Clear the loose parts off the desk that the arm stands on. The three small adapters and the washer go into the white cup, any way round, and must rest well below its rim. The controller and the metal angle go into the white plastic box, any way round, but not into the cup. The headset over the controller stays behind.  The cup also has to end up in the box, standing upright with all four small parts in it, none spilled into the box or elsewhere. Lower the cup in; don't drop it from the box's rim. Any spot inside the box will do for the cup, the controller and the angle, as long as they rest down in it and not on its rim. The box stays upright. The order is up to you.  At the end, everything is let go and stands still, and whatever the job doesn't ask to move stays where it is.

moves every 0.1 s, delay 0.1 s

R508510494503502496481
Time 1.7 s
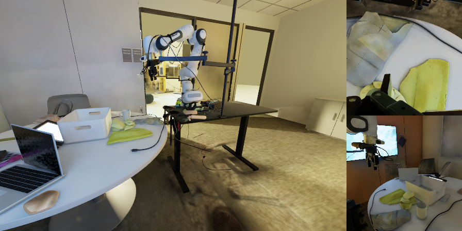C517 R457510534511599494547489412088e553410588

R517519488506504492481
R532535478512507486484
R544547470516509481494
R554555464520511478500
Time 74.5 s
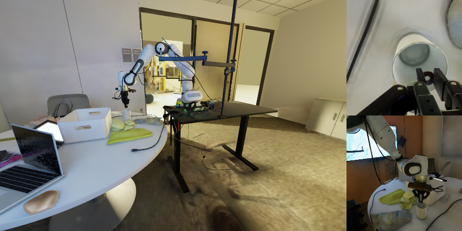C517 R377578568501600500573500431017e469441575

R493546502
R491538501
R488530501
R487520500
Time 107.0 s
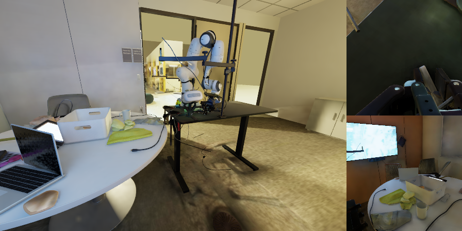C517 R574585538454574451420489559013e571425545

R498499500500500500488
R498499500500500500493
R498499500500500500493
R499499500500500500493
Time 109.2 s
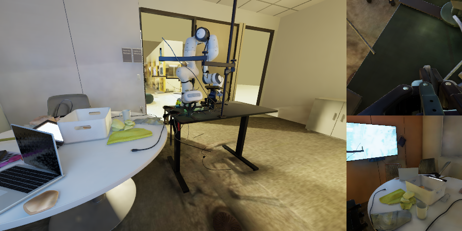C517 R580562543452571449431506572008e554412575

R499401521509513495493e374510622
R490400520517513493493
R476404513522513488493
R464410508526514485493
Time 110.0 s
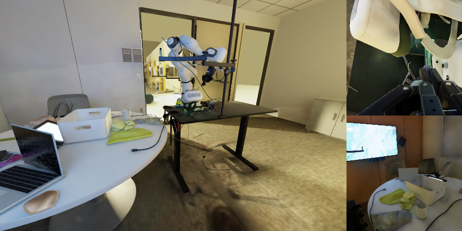C517 R561514545454589495460484590008e503424617

R424477481526524494493
R423487476525526498493
R423499474523526503493e555458471
R424507472522527506493e559448449
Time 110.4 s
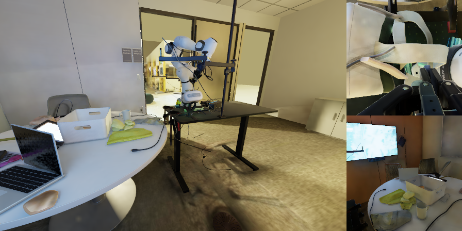C517 R538511538463590522482470594008e505427622

R424516473520526509493
R425523472518525510493
R424530475516524510493
R423533478514524509493
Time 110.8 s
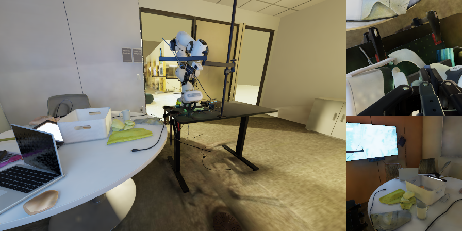C517 R515518532465584542508458590008e518417612

R421535484512524509493
R419536488510524509493
R417537495508523508493
R416537499506523507493
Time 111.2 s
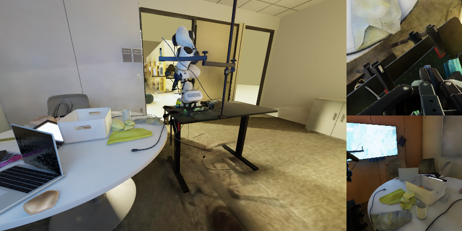C517 R492529529472580554530454584008e523410593

R414537505505522506493
R413536509505521505493
R412535513504520504493
R410534516504519504493
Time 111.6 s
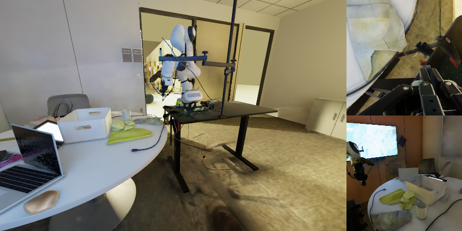C517 R470541532482580557549457576008e522409575

R410534520502518503493
R411534522501519502493
R412534524499519501493
R412534525498518501493e461535432
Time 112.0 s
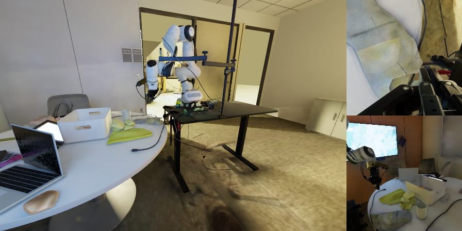C517 R446550539492583556564461567008e517413559

R411533527496517502493e454538442
R412534529495517501493
R414535529491517501493
R415535529489517501493
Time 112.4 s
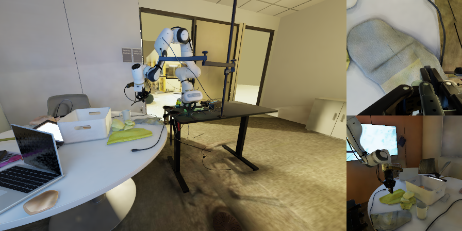C517 R422558549499588548576469557008e505420548

R416536529486517502493
R416536529483517502493
R421534527481516503493
R425533525479515503493
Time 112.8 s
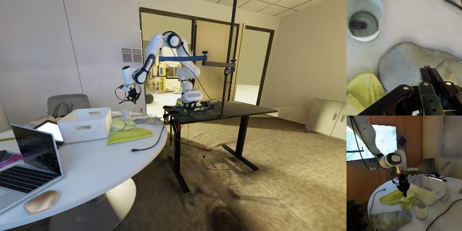C517 R401564558502594533586481548008e492428548

R436530520479513503493
R444528515479511502493
R456525508482509501493e462529528
R464524502484507501493
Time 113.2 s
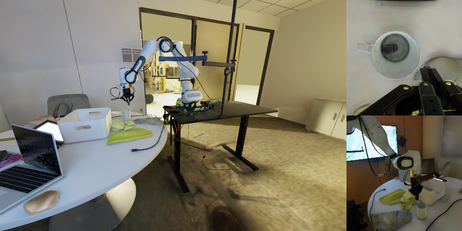C517 R383568568500599512593496536008e479434556

R477521496489503500493
R487520491493501498493
R495519488496499498493
R498518486498499497493
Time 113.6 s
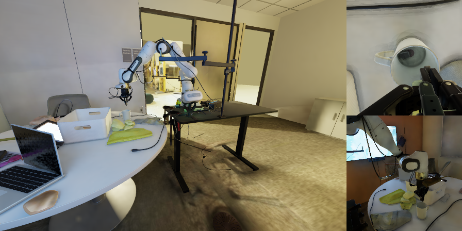C517 R376569571497600502595502531008e474437562

R500518487498499497493
R500517489498499497493
R500516492499499497493
R500511496
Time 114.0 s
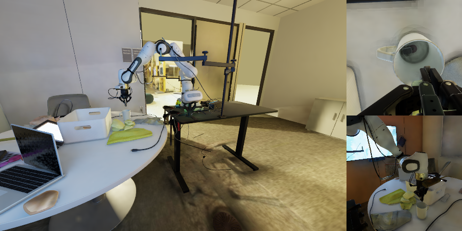C517 R375573568498600500595502532008e473439562

R500505499
hold
R501496500
R502495501
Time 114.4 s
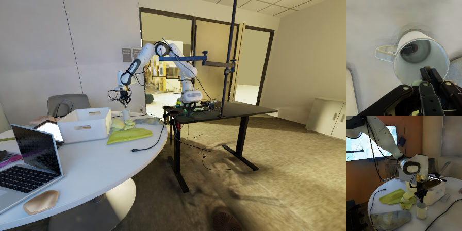C517 R375575568500600500595500532008e471441561

R502496502
R503497502
R503497502
R503497501
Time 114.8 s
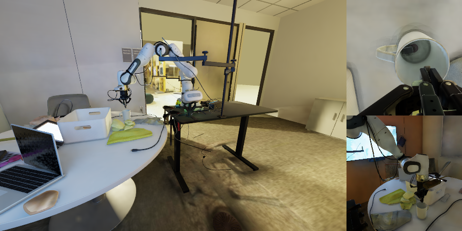C517 R375575568500600500595500532008e471441561

R503497500
R503498499
R503498499
R503499499
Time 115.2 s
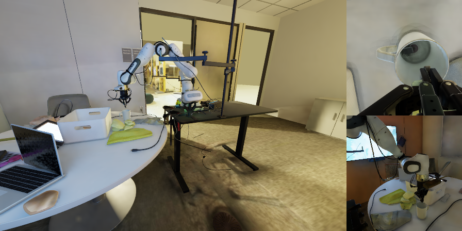C517 R375574568500600500595500532008e472441561

R503500500
R503501500
R503501501
R501500501
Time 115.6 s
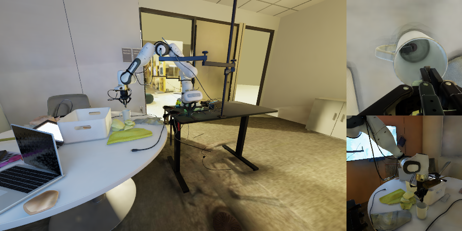C517 R376574568500600500595500532008e472441561

hold
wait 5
R498511501
R496521501
R495533501
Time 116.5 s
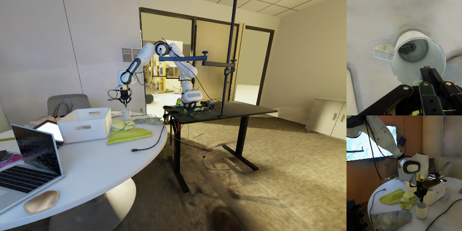C517 R376574568501600500595499532008e471441561

R493544500
R492547499
R491546498
R488539498
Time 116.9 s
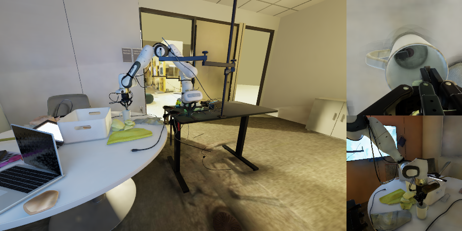C517 R378584569501600502595499533008e469445560

R487532498
R486522498
R486515497
R487510496
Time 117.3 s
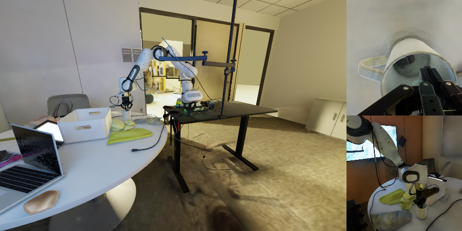C517 R377590569501600502594498533008e467449559

R488508496
R489508496
R490509496
R491509498
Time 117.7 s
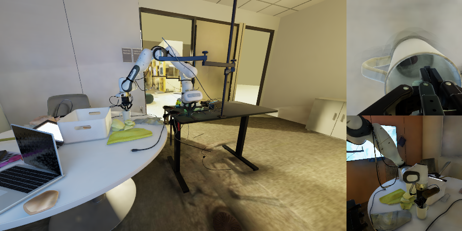C517 R376590569500600501595499533008e466450560

R494507499
R496504500
R498501499
hold
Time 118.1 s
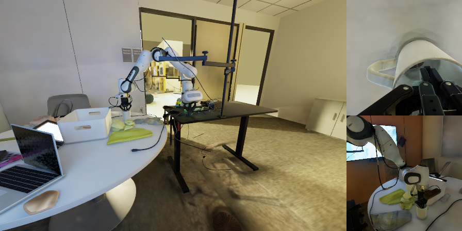C517 R374593569500600500595500532008e464452561

R501498499
R502498499
R503498500
R503498500
R503498500
R503498500
R503498500
R503498500
R503498500
R503498500
R503498500
R503498500
R503498500
R503498501
R502499501
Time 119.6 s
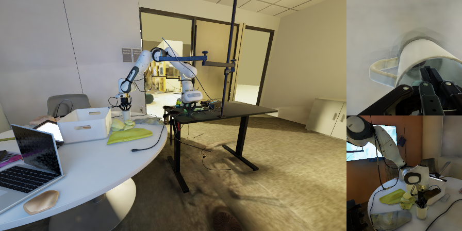C517 R374592568500600500595500532008e464452561

R502499501
hold
hold
hold
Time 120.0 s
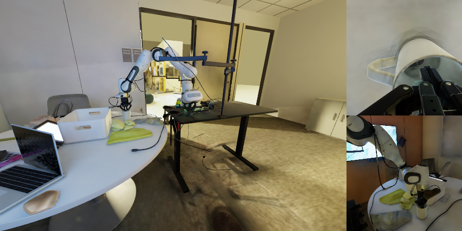C517 R375592568500600500595500532008e465452561

hold
hold
R499491500500500500514
R499482500500500500512
R504461498502499500512
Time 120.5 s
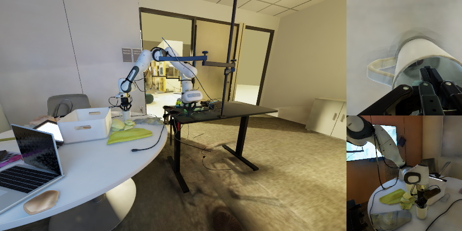C517 R374591568500600500595500532017e466450560

R510444496504499500500
R531438487513497500500
R552438479521496499500
R571448470527495499500
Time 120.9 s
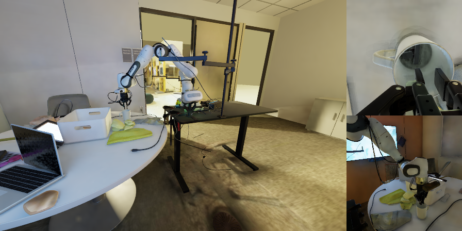C517 R378575567500600509594496535020e475441555

R583458464530494500500
R586466466530494501500
R586469469530493501500
R582468473527493502500e560467492
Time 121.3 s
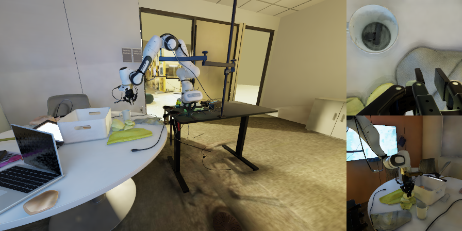C517 R400565556501593536591484538020e491430544

R578466475524492503500e554469505
R574463476520491505500
R573461476517491505500
R572459476513490506500
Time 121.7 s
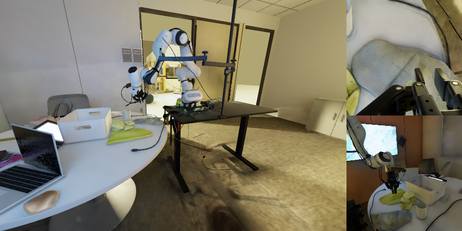C517 R429556547497578562587472540020e509421543

R572458475509489507500
R571456476505488509500
R571454477502487509500
R572453477498486510500
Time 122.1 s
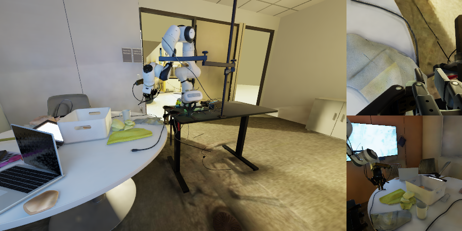C517 R453545540487569571583469546020e520414554

R571452478495486510500
R571451480492485510500
R570451482490484511500
R570451485488483511500e507501593
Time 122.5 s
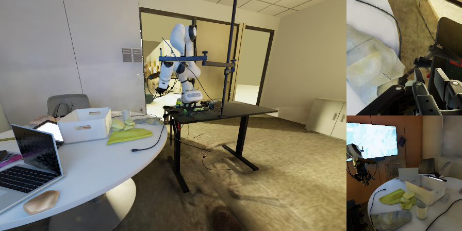C517 R477533535473569568577472558020e524409575

R570452487486483511500e505507589
R572454492484484510500
R575456495482484508500
R576459501480484506500
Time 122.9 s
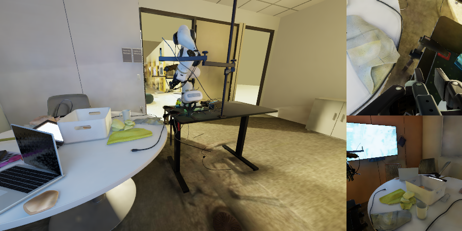C517 R501521533457571555566483573020e524411597

R577462505479484504500
R578467511477483502500
R579471515476483500500
R579480521474481499500e460546559
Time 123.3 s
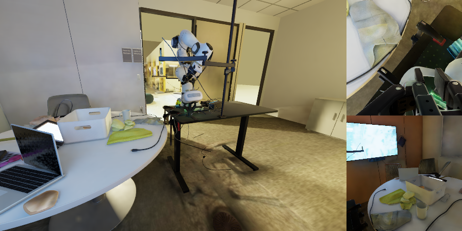C517 R526513537448578535551496586020e517418615

R578487525473481498500e458545547
R575500528473479500500
R573511530474478502500
R567530526478477507500
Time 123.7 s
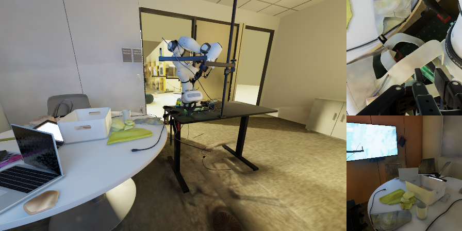C517 R549512548444583505531515594020e508427625

R564545521482477510500
R555562514491480512500
R550574510499484513500
R544585507508490511500
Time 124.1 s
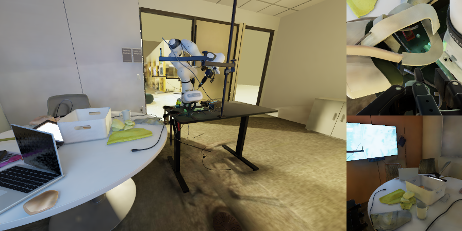C517 R561524553439577480509532594020e508425621

R541593507515494509500
R537592504519497505500
R536590505522500502500e620480353
R535581507522502499500
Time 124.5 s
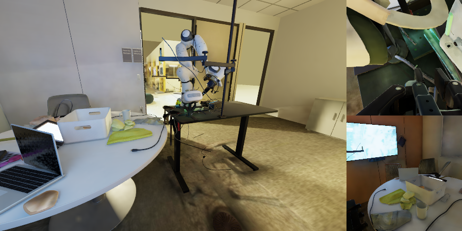C517 R566550551434573481497522597020e538411597

R533573506520504497500
R530560504517505496500
R528549500513504495500e537526405
R526533498508503495500e522521432
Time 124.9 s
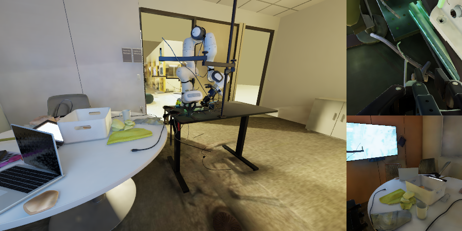C517 R568567553434575496499504600020e556411568

R526521498504502495500
R527512499502501495500
R526507498500500495500
R525505497498499495500
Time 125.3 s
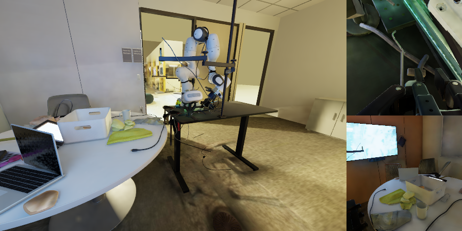C517 R569572554434575502501499600020e559414557

R523504496498500495500
R519504496499500496500
R512504498
R506503499
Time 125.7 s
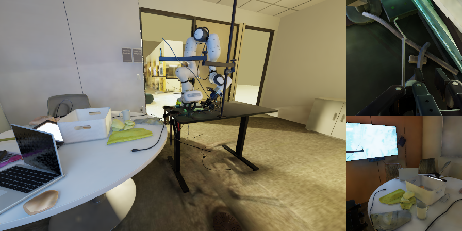C517 R574572553437577500500501600020e560415556

R501502501
hold
hold
hold
